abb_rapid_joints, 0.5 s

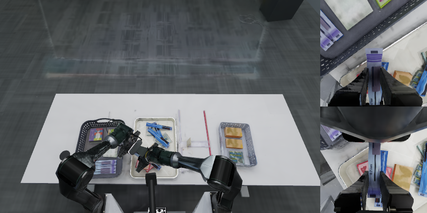R joints 66 102 -66 -11 33 15, 198 75 104, 25 34 -90, 82 -57 2, 19. L joints -32 94 -58 -1 56 -89, 246 144 99, 1 1 -100, 82 -57 0, 19. Camera -84 -18 1031, 54 0 -84, -1 -100 -1
T_ROB_R: MoveAbsJ [66.3,102.2,-65.9,-10.9,33.3,15.3], vmax, fine, tool0;
T_ROB_R: g_MoveTo 18.8;
T_ROB_L: MoveAbsJ [-31.7,93.9,-57.5,-0.7,55.9,-88.9], vmax, fine, tool0;
T_ROB_L: g_MoveTo 19.0;

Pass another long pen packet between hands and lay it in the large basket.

T_ROB_R: MoveAbsJ [66.1,102.2,-66.0,-10.7,33.4,15.0], vmax, fine, tool0;
T_ROB_R: g_MoveTo 38.1;
T_ROB_L: MoveAbsJ [-31.6,94.3,-58.0,-0.7,56.0,-88.9], vmax, fine, tool0;
T_ROB_L: g_MoveTo 8.2;
